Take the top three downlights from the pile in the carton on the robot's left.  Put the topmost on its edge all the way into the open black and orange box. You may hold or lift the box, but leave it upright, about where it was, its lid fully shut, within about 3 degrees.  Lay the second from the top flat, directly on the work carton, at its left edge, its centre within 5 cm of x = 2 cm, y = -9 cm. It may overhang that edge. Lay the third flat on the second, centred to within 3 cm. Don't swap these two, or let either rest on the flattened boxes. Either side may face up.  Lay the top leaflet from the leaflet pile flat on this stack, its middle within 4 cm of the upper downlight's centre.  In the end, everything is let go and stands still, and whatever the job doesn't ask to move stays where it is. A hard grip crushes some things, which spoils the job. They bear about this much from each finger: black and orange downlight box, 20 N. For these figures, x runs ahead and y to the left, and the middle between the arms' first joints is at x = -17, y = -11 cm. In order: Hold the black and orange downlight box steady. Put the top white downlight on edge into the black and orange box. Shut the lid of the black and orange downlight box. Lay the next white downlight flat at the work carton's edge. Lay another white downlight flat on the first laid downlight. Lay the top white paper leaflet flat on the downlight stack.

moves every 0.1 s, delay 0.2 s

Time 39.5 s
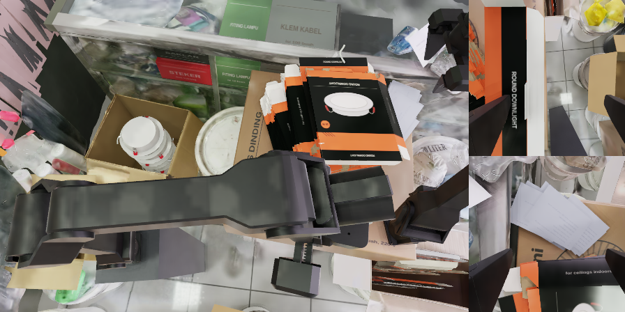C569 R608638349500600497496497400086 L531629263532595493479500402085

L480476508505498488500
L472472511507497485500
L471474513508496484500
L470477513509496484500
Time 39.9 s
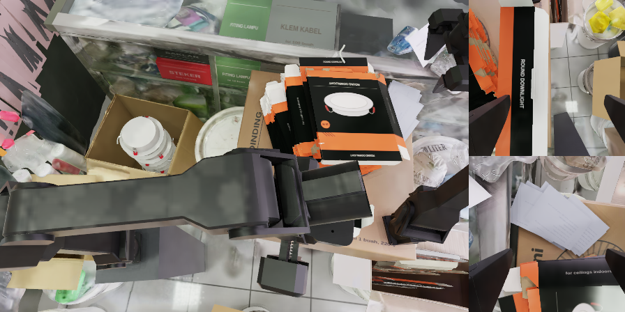C569 R608638349500600497496497400086 L526623265541591498482506402085

L470476513508496483500
L470475513508497483500
L470475513509497483500
L470477512508497484500
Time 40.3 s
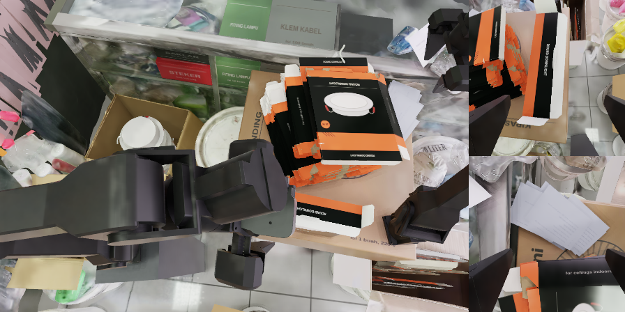C569 R608638349500600497496497400086 L512612271563577511491522403085

L469476513508496483500
L469476512508496483500
L469476512508496483500
L482485507505498490500
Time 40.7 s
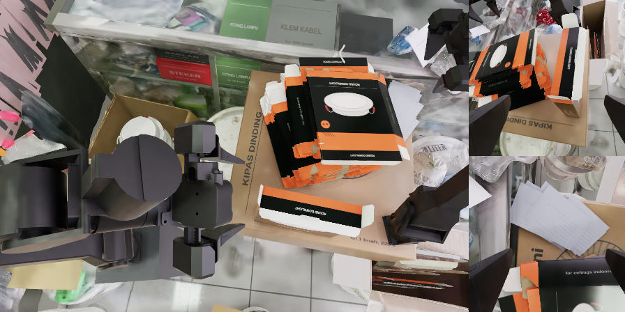C569 R608638349500600497496497400086 L500602276578558523503534406085

L494495502502500497500
hold
hold
hold
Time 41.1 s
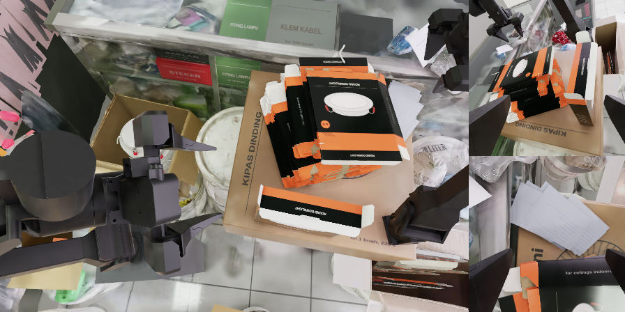C569 R608638349500600497496497400086 L494597277584547527508538408085

hold
L501501501499499500500
L503502504498497500500
L506504509496494500500
L510505514493492500500
L513507520491489500500
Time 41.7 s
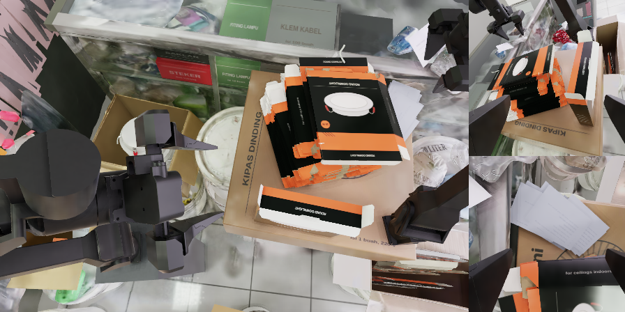C569 R608638349500600497496497400086 L496598279583548528511536407085

L515509526489485500500
L516512530488483499500
L516515536486480498500
L515520541485478498500
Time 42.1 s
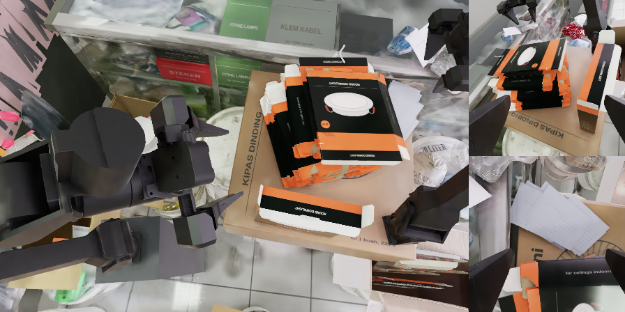C569 R608638349500600497496497400086 L502602289576554536529521407085

L513522546484475496500
L510527551483473495500
L507531555482471495500
L502536558482469494500
